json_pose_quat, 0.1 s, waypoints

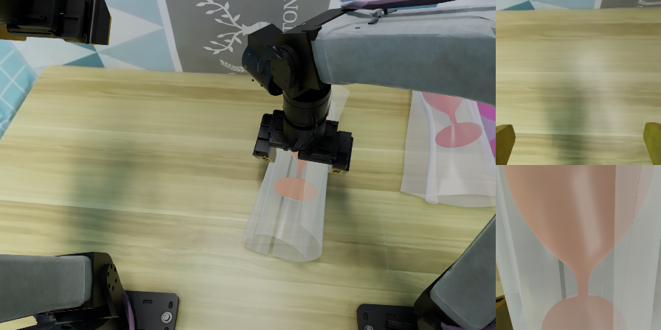R 244 -50 69, 9 -7 -99, -20 -98 5, 90. L 265 264 295, 48 2 -88, -2 -100 -4, 90. Camera -84 3 551, 55 6 -83, 6 -100 -3
{"right": {"position": [0.244, -0.050, 0.069], "rotation": [0.029, 0.994, -0.099, 0.049], "gripper": 0.090}, "left": {"position": [0.265, 0.264, 0.295], "rotation": [0.016, -0.969, 0.013, -0.246], "gripper": 0.090}}

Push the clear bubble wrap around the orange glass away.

{"right": {"position": [0.280, 0.004, 0.083], "rotation": [0.006, 0.998, -0.020, 0.065], "gripper": 0.085}, "left": {"position": [0.241, 0.236, 0.265], "rotation": [0.087, -0.950, 0.091, -0.286], "gripper": 0.080}}
